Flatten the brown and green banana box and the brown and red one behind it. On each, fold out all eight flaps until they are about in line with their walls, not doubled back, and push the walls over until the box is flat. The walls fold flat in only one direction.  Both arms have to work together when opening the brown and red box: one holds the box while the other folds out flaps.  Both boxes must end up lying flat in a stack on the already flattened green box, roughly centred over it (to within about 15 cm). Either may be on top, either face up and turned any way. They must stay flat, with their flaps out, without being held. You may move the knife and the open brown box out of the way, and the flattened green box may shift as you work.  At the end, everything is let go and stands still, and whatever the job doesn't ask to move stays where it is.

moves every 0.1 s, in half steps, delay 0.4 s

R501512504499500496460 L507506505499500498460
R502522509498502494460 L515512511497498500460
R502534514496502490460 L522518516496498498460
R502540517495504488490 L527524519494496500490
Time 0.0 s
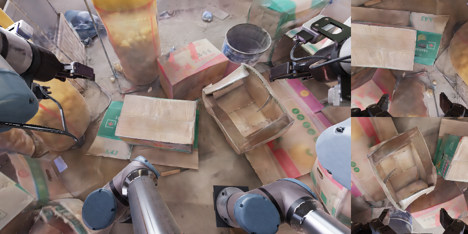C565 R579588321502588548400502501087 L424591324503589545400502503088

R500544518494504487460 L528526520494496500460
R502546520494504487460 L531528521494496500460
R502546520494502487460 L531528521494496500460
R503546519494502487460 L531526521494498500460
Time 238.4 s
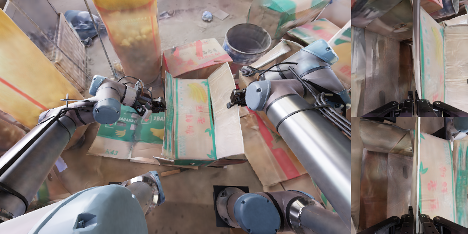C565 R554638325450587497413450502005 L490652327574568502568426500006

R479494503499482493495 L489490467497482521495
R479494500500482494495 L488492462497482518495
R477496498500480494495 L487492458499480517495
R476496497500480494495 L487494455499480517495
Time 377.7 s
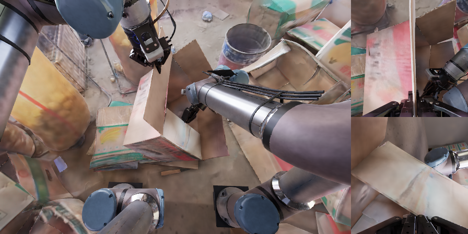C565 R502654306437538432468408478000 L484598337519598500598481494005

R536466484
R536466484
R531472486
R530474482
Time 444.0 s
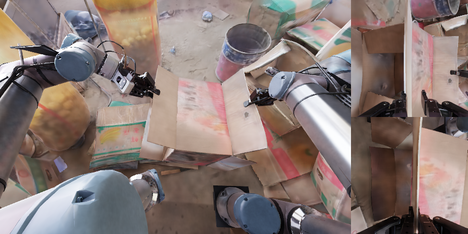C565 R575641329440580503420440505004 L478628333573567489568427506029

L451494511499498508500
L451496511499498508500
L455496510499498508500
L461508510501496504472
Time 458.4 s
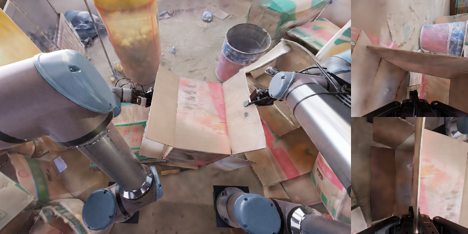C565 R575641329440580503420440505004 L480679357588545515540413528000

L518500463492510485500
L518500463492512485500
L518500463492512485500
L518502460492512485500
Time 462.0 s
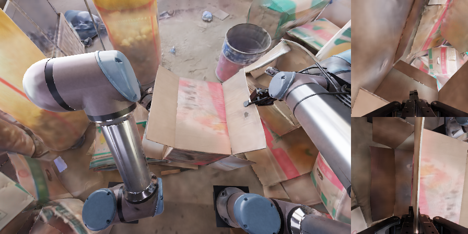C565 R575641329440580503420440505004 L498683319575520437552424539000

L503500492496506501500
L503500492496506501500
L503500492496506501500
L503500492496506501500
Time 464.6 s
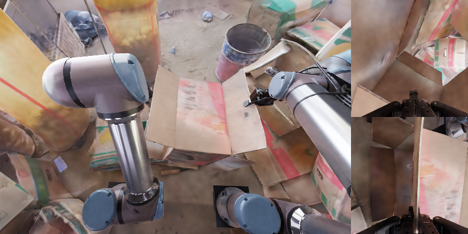C565 R575641329440580503420440505004 L502685314567516428558427537000

L531506462
L531506462
L529506467
L514502467
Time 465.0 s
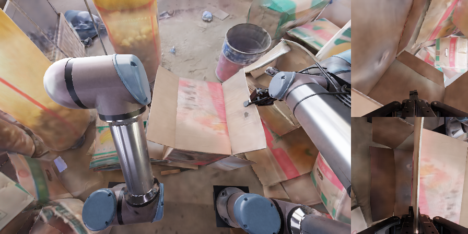C565 R575641329440580503420440505004 L505686310567516428558427537000

L498496467
L482492468
L479492473
L471490483
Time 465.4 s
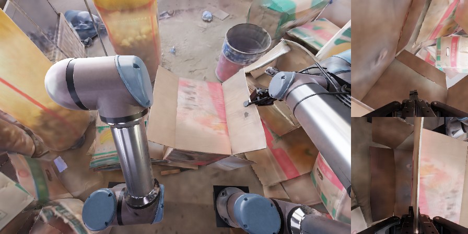C565 R575641329440580503420440505004 L509687306567516428558427537000

L465490491
L459488499
L454488503
L453486504
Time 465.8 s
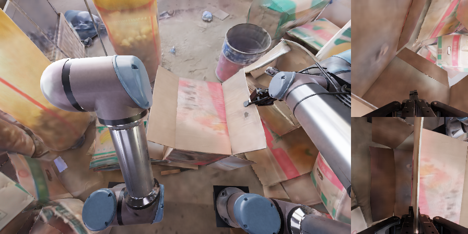C565 R575641329440580503420440505004 L507686302567516428558427538000

L451486505
L457488506
L457486503
L456486499
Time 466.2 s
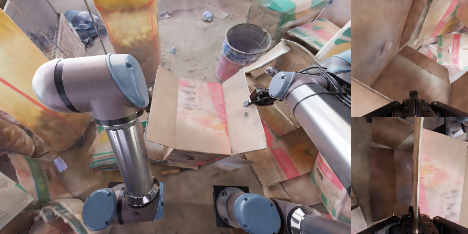C565 R575641329440580503420440505004 L502685302567516428558427537000

L456486496
L454486493
L452486491
L452486491
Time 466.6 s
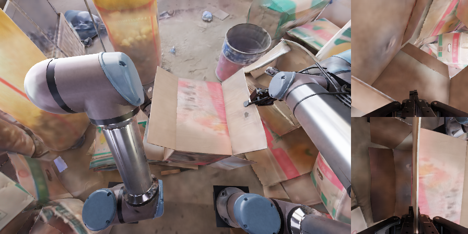C565 R575641329440580503420440505004 L497683302567516428558427537000

L458486492
L458488489
L460488485
L459488480
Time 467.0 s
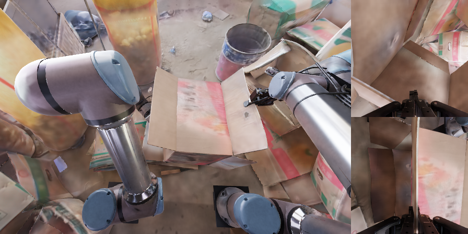C565 R575641329440580503420440505004 L492682302567516428558427537000

L459486477
L458486476
L458486476
L463488479
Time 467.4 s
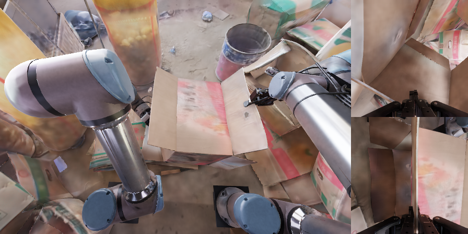C565 R575641329440580503420440505004 L487680300567516428558427537000

L465488475
L468488472
L467488468
L467490465
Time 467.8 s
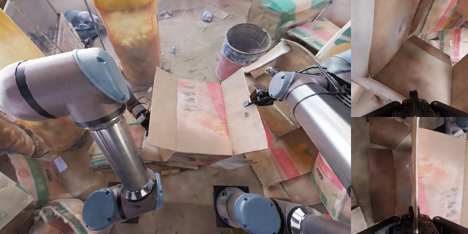C565 R575641329440580503420440505004 L482679297567516428558427537000

L467490465
L468490464
L471492467
L473492466
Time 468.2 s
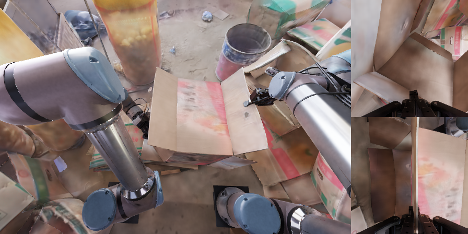C565 R575641329440580503420440505004 L478677294567516428558427538000

L476492463
L476492460
L476492460
L476492457
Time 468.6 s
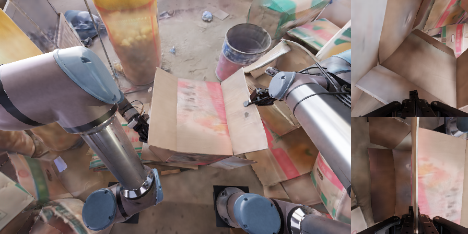C565 R575641329440580503420440505004 L474676290567516428558427538000

L476492457
L479492460
L476490479502498499540
L472488495503498497540
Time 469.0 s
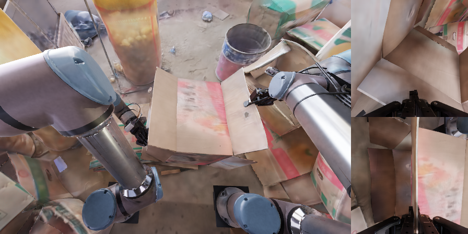C565 R575641329440580503420440505004 L471675285567516428558427538000

L468484509502496496540
L466482519502496496540
L463482524502496496540
L466482525502496496525
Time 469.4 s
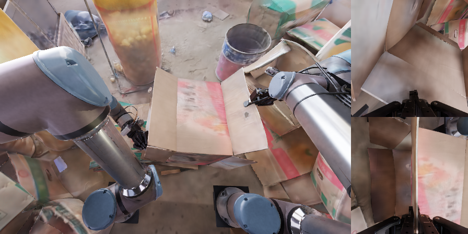C565 R575641329440580503420440505004 L468674282567516428557427537001

L473478527502492487514
L478472527503486479514
L486468526505482475500
L490464528505480472500
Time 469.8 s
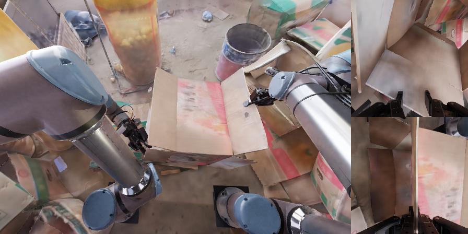C565 R575641329440580503420440505004 L464672284569515429555426538041

L492462528506480471500
L497462530506482471500
L497462530506482473500
L498462531507486481500
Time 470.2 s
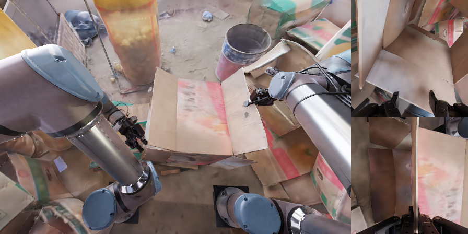C565 R575641329440580503420440505004 L462669287574510433547421539055

L499462533509490486500
L499462533509492492500
L501462534512494495500
L501462534511496498500
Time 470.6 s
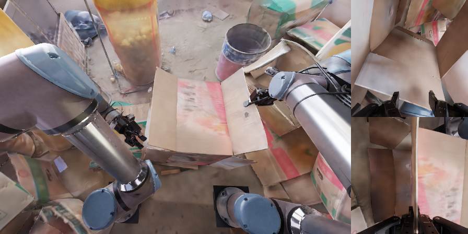C565 R575641329440580503420440505004 L461664290579503439534415540055

L502462533511496498500
L502462533511496498500
L501470526510498499500
L501472526510498499500
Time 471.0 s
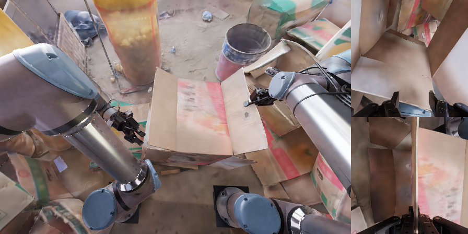C565 R575641329440580503420440505004 L461660294581502441530413538055

L502470527508498501500
L502468530508498501500
L504466531510498499500
L503464534511498501500
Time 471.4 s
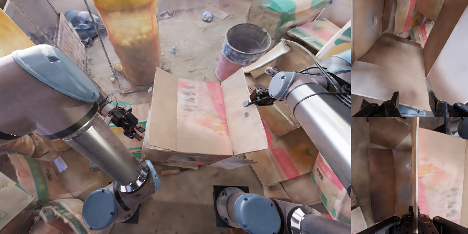C565 R575641329440580503420440505004 L461656297582504442529411535055

L503464534511498501500
L503464534511498501500
L502468530508498501500
L502468530508498501500
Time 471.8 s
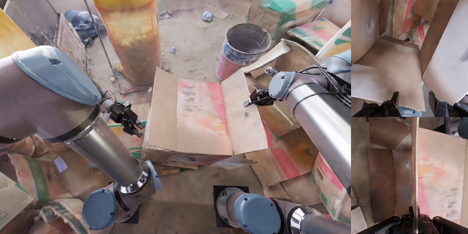C565 R575641329440580503420440505004 L462652301582506443528409532055

L502468530508498501500
L504468531511498501500
L503466534511498501500
L505466536511498501500
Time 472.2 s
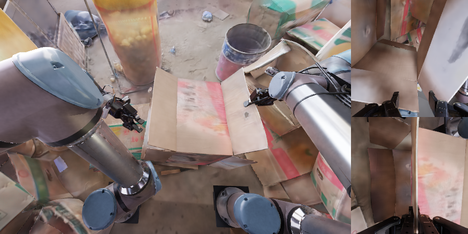C565 R575641329440580503420440505004 L462648305582508444528408528055

L505464536511498501500
L505464536511498501500
L505468530510498502500
L505470530511496504500
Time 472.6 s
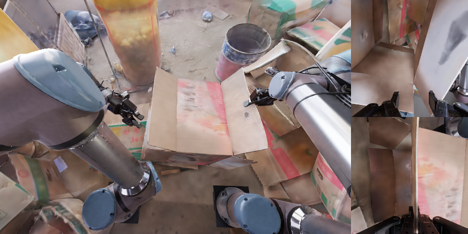C565 R575641329440580503420440505004 L462644309583510445528407525055

L505470533512492508500
L506470534515490511500
L506470537516488512500
L506474532513490512500
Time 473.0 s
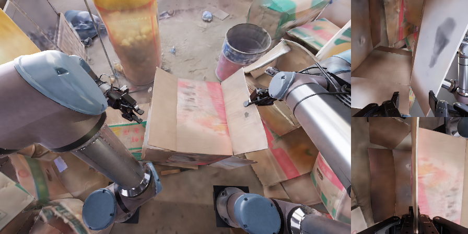C565 R575641329440580503420440505004 L463640313583513446528406521055

L508476533515486514500
L509476535516484518500
L509476537518480521500
L506480532516482518500
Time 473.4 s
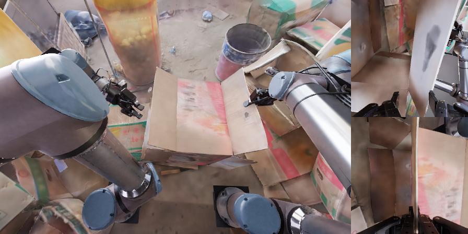C565 R575641329440580503420440505004 L463637317584519450531407517055

L508480533517482520500
L508478533517480520500
L509478537520478523500
L506482532516482518500
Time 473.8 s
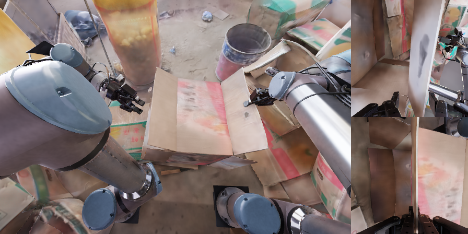C565 R575641329440580503420440505004 L464634321586529457537408513055

L508480533517480520500
L508480533517480520500
L509478537518478521500
L508482530516482518500
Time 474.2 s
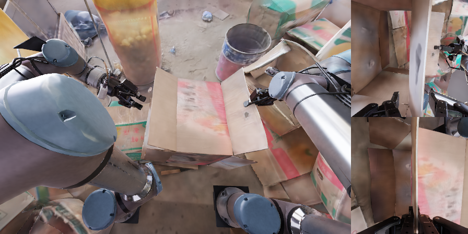C565 R575641329440580503420440505004 L465631325586539466544411509055

L508480533517482520500
L509480535517480520500
L509478537518480521500
L508482530516482518500
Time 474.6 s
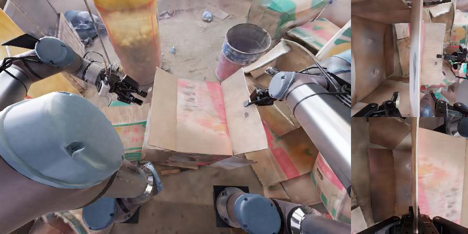C565 R575641329440580503420440505004 L466629329585547476550414507055

L506486522512488514500
L505492512507492508500
L502496506504496505500
L503498503
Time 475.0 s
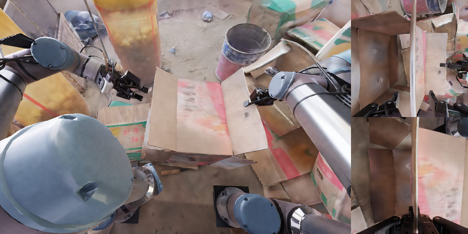C565 R575641329440580503420440505004 L467627333582556486557418505055

hold
hold
hold
hold
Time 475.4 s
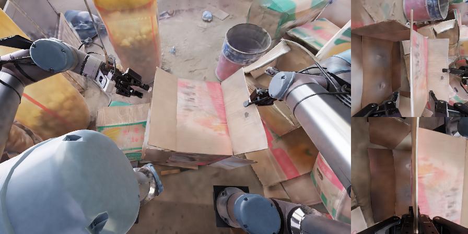C565 R575641329440580503420440505004 L468626334580559490559420505055

hold
hold
L506506492500498500495
L512512484502496499495
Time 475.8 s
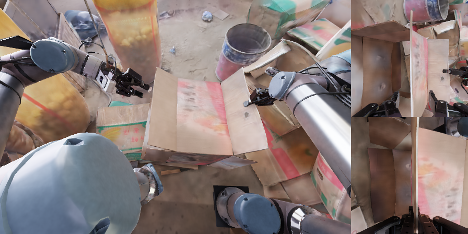C565 R575641329440580503420440505004 L468626334580559491560420504055

L520518477502494499495
L524522473502494499490
L526524472503492500500
L523520475503494500500
L525522480503496500490
L529522488502496499494
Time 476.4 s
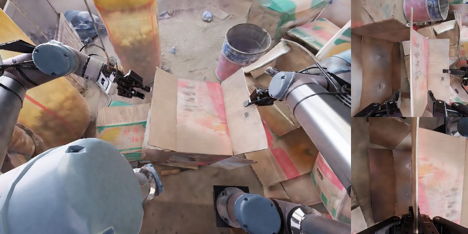C565 R575641329440580503420440505004 L470627332581559492559420505050

L533526492502498499495
L536526495500498500495
L537528497
L540528497
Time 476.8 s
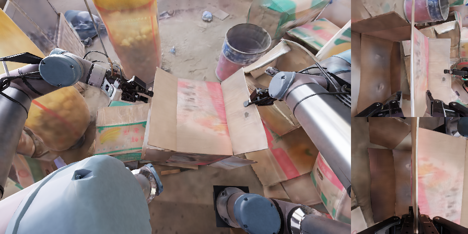C565 R575641329440580503420440505004 L473630329581559495559419506045

L540528497
L540528497
L530522498500500500460
L520514498500500500460
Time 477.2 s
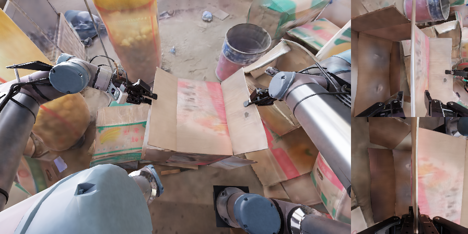C565 R575641329440580503420440505004 L477633329581559495559419506040

L510508499500500500460
L506504500
L503502500500500500475
L500502500500500500490
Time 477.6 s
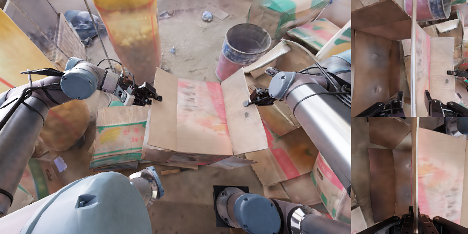C565 R575641329440580503420440505004 L481636329581559495559419506040

L500502500500500500495
L500502500500500500495
L500500500500500500495
hold
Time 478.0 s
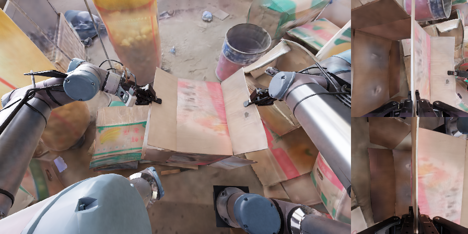C565 R575641329440580503420440505004 L482636329581559496559419506006

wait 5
R496488498499500498496 L497492497
R493478498499500496496 L496486495500500503495
R489466496499498493496 L495478494501500504495
R487458498501498492496 L493472492501500507495
R486454496502498490496 L493470492502500509495
R488452495502498490496 L493468492502500509495
R488450495502498490496 L493468492502500509495
R488450495502498490496 L495468491502500509495
